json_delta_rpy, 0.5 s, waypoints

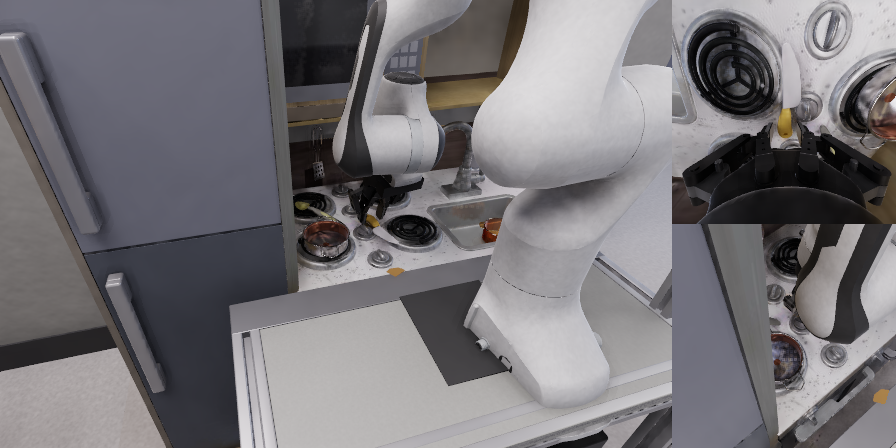R 397 76 95, 23 4 -97, -17 98 0, 38. Camera -308 359 588, 79 -22 -57, -27 -96 0

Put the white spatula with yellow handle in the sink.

{"arm": {"position": {"x": 0.8, "y": 0.5, "z": -1.3}, "rotation": {"roll": -0.2, "pitch": 0.2, "yaw": 0.7}, "grip": 0.40}}
